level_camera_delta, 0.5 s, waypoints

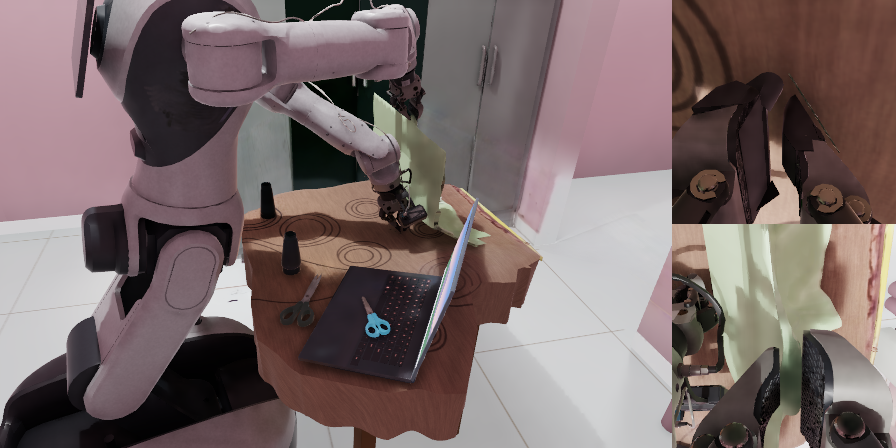R 200 447 1306, 25 93 26, 92 -32 25, 8. L 181 739 1219, 31 95 10, -90 33 -30, 0. Camera 754, 0 51 86, 100 0 0

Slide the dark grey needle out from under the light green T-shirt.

R499500500500500500492 L501503501500500500500
